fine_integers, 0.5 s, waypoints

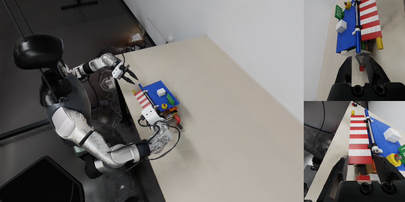R 319 -98 107, 12 89 -43, 91 8 41, 44. L 311 109 137, 58 -62 -53, -70 -5 -72, 22. Camera 117 -545 792, 26 58 -77, 92 -40 0
31855,-9804,10710,-13317,-18844,-12825,4353,31077,10926,13661,-16418,21030,-14814,2164

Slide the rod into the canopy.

32364,-9868,9816,-11777,-20560,-15894,0,30833,11374,14006,-16397,21045,-14819,2151
